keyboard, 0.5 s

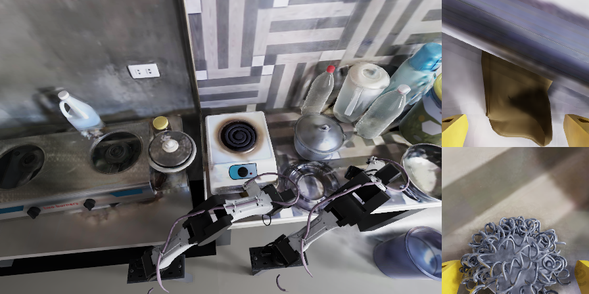R 602 955 430, 33 76 57, 86 0 -50, 85. L 107 965 325, -25 87 42, 86 0 50, 73. Camera 978, -2 85 53, 100 3 0

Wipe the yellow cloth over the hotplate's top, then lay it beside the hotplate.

R> a1 r9 s2 L> d5 r14 s25 i1 e1 l1 x27
